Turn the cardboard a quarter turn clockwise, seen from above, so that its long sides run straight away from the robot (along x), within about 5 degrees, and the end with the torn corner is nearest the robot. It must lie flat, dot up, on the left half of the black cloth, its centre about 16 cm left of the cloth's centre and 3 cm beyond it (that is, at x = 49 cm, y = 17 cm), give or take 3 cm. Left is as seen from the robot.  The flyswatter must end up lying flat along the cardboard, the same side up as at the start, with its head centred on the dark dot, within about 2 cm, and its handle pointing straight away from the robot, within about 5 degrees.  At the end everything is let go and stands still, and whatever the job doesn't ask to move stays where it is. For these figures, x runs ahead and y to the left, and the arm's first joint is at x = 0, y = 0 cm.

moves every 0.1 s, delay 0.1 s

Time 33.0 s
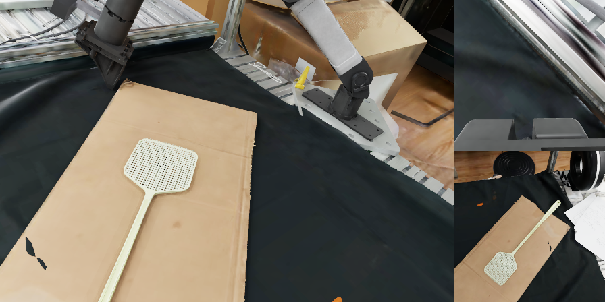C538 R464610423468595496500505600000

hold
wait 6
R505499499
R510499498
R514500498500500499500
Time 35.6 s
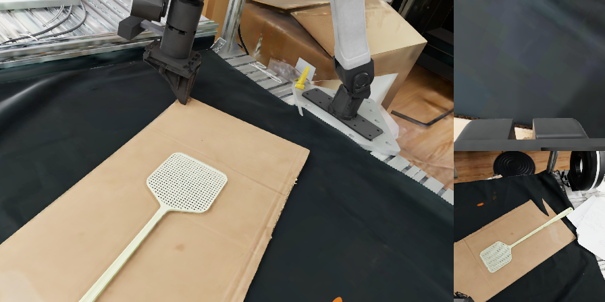C538 R502608419492600500526502597000

R506506494500503499500
R501506495
R501506496
R501506496
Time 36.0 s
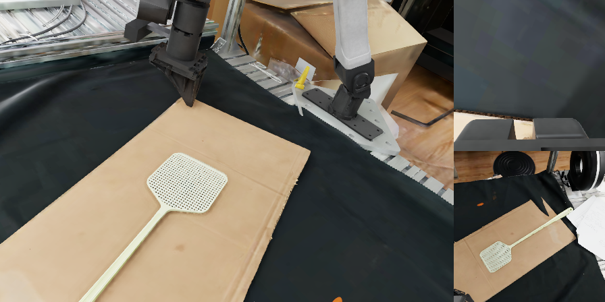C538 R505608418494600501530501595000

R501506496
R501506496
R501505497
R500505497
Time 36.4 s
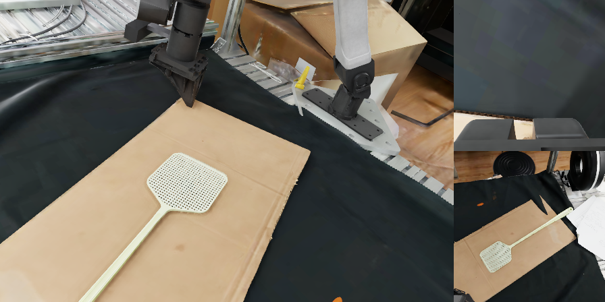C538 R505608418494600502530500595000

R500504497
R500504497
R500504497
R500504497
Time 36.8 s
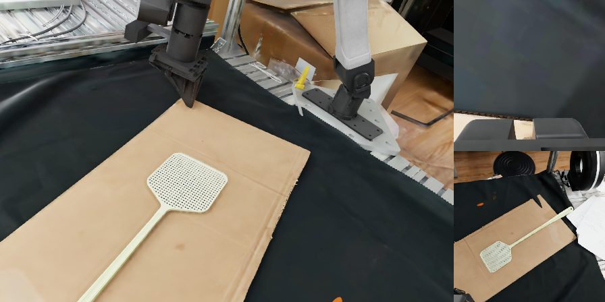C538 R505608418494600502530500595000

R500503498
R501503499
R501503499
R501503499
R501502499
R501502499
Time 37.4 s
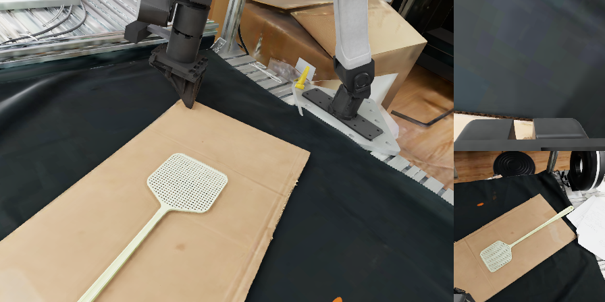C538 R505608418493600502530501595000

R501502499
R501502500
R501502500
hold
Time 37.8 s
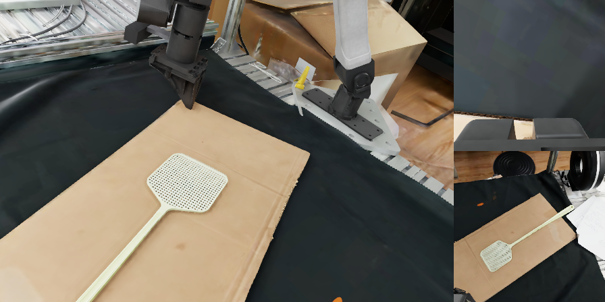C538 R505608417493600501530501595000

hold
R502493500
R503484499
R519476493500499499500
R534467487500498498500
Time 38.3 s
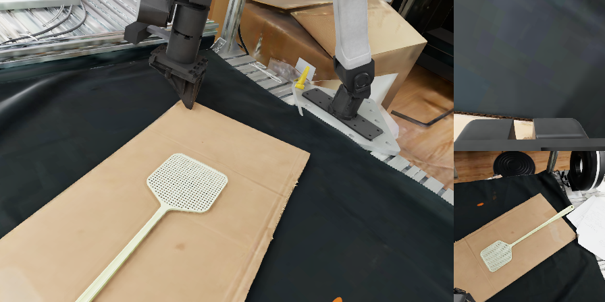C538 R505608417494600501530501595000

R556467479500496498500
R571470476501495497500
R573476479502496498500
R567481481502498499500
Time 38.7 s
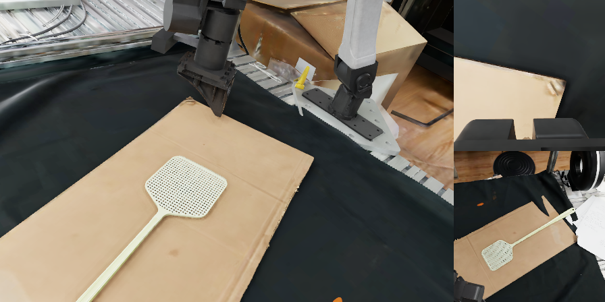C538 R523604408498600499524501597000

R558485484501499501500
R553487485501500501500
R545489487
R539490487501501503500
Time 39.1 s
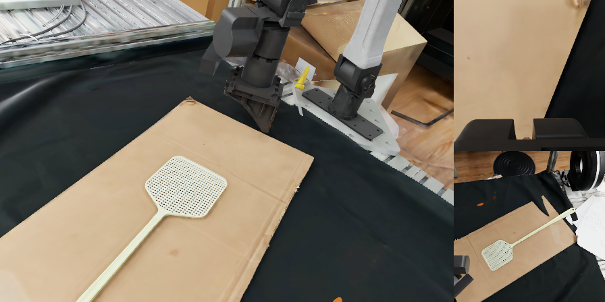C538 R546603401503600499518500598000

R531495489500502504500
R525499491500502504500
R514505494500502505500
R505508496500502505500
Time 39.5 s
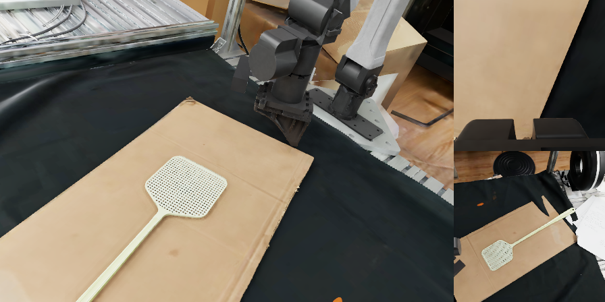C538 R559605396505600500517499599000

R496507498499502506500
R492506499499502506500
R491503500499501506500
R491501500500501505500
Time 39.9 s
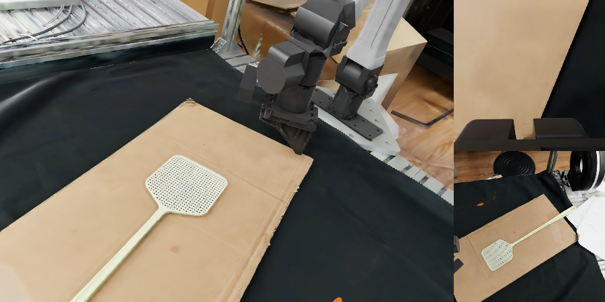C538 R562608396505600500518499598000

R491499500500500505500
R491498500500500505500
R491498500500500505500
R491498500500500505500
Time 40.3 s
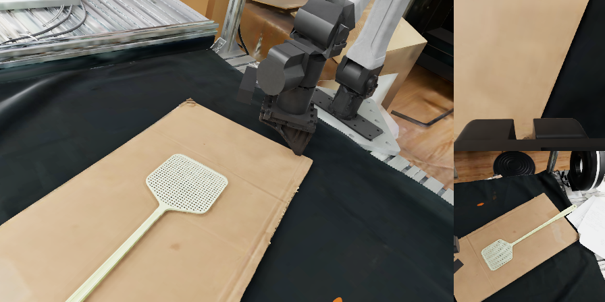C538 R562608396505600500518499598000

R491498500500500505500
R492498500500500505500
R492498500499500504500
R492498500499500504500
R493498499499500504500
R494499499500500503500
R496499500
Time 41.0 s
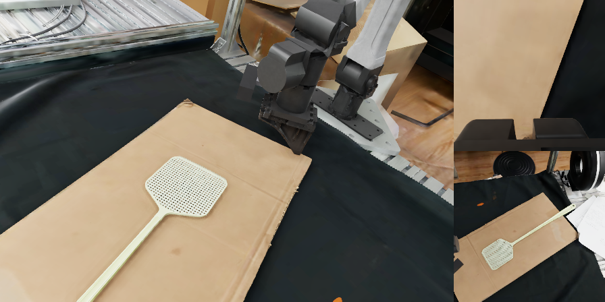C538 R561608395502600500518500598000

R498500500
hold
hold
hold
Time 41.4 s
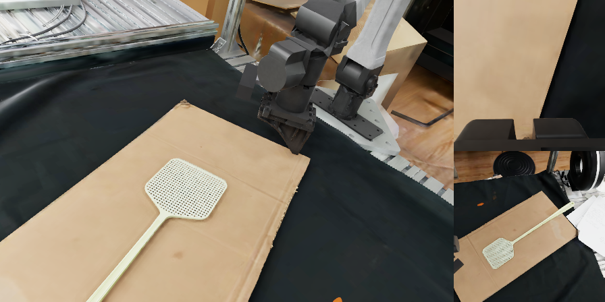C538 R560608395501600500518500598000

R499499503
R497499506
R496500511
R495500516
R495500522
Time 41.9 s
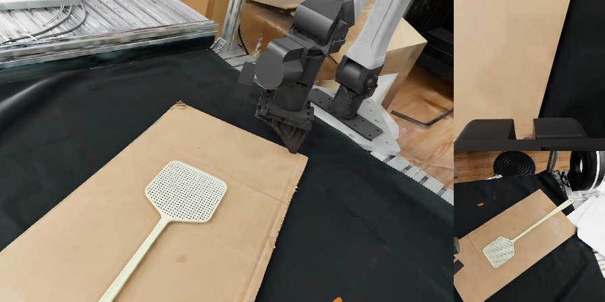C538 R558608396500600498519502598000

R498501528
R502501530503498497500
R506501530504497496500
R510501527504497495500
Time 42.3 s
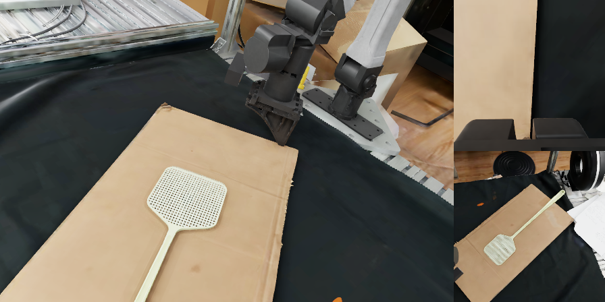C538 R553608400496600496521505598000

R512502524504497494500
R513495520504497493500
R514488517505497493500
R504479516504497493500
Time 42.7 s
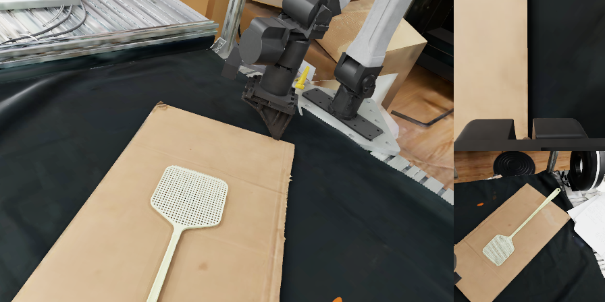C538 R551607404494600495520506598000

R493472516504498494500
R472475518504498495500
R459482517503497495500
R449493519504496494500
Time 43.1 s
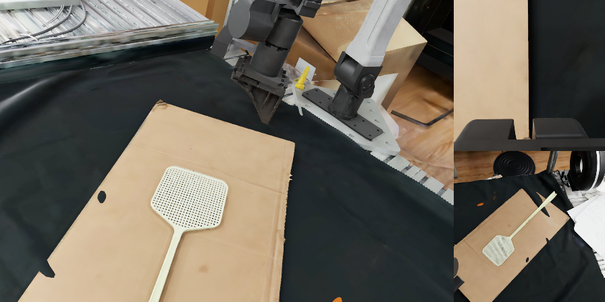C538 R540600406490599495520507598000

R445498520503495494500
R442498519502494494500
R440498518502493495500
R442499516501493495500
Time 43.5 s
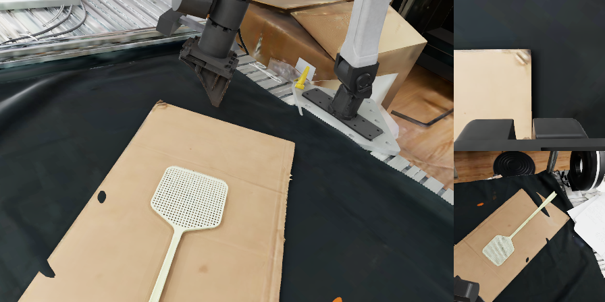C538 R518599410486599497520506598000

R446501515501493494500
R455503514501494493500
R463504513501495491500
R476506512500495490500
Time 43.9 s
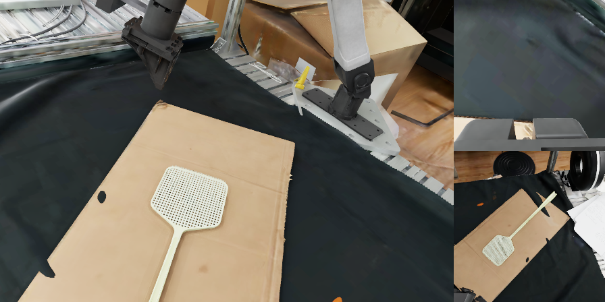C538 R487598414478597497516507598000

R484508510500496489500
R496512508500496488500
R502515507500497488500
R518520504500497487500
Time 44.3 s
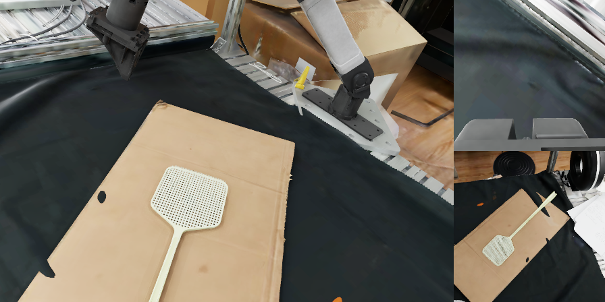C538 R473598416475597497514507599000

R528523503500498486500
R535523501500498486500
R534520500499498488500
R530511498499498491500
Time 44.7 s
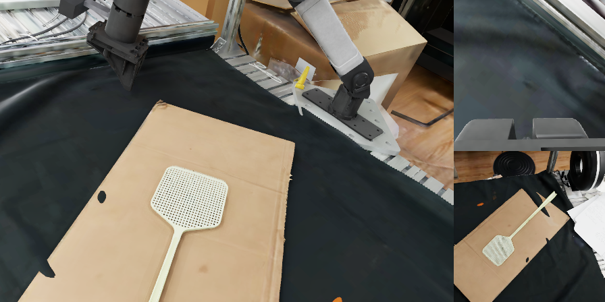C538 R475606417482598499514504599000

R525501496498498495500
R521494495498499497500
R522496496498499495500
R521497495498499494500
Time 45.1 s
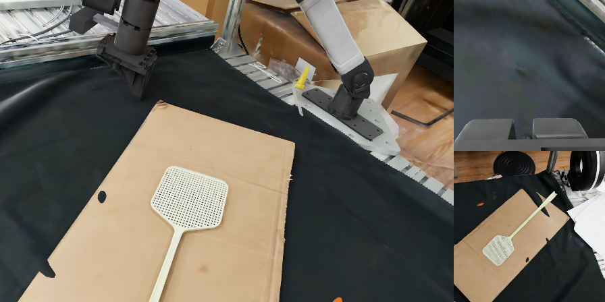C538 R479610418484599499514503599000

R522498494498499494500
R522498495498499493500
R522498495498499493500
R522498495498499492500
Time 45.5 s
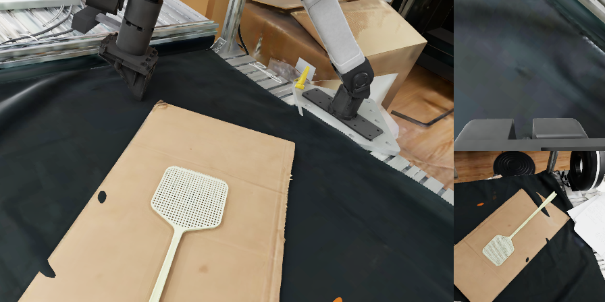C538 R480610418482598499514504599000

R522498494498499492500
R522498495499499491500
R522498495499499491500
R522498495499499492500
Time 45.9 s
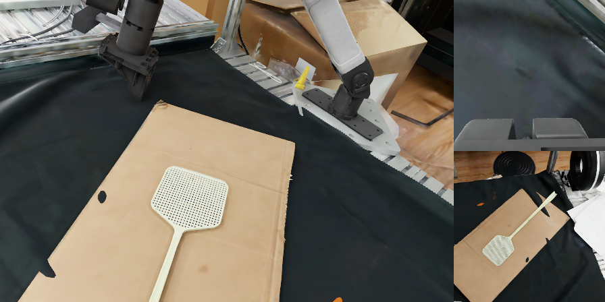C538 R480610418482598499514504599000

R521498495499499492500
R517498496499499493500
R509498499499500496500
R501498501
